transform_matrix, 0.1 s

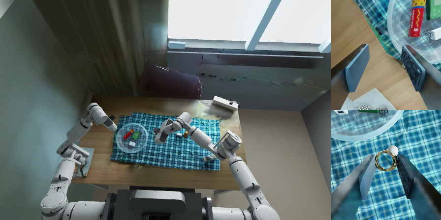R 486 54 84, 16 41 -90, 94 -35 1, 29. L 512 354 133, 8 -6 -99, -63 -77 -1, 41. Camera 22 -21 1288, 49 1 -87, 4 -100 1
right matrix: 0.313 0.936 0.161 0.486 0.843 -0.352 0.406 0.054 0.437 0.009 -0.899 0.084; gripper: 0.029
left matrix: 0.770 -0.634 0.081 0.512 -0.631 -0.774 -0.059 0.354 0.100 -0.005 -0.995 0.133; gripper: 0.041

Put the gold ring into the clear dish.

right matrix: 0.274 0.945 0.180 0.470 0.795 -0.328 0.510 0.108 0.541 0.003 -0.841 0.081; gripper: 0.000
left matrix: 0.770 -0.633 0.081 0.512 -0.631 -0.774 -0.059 0.354 0.100 -0.006 -0.995 0.133
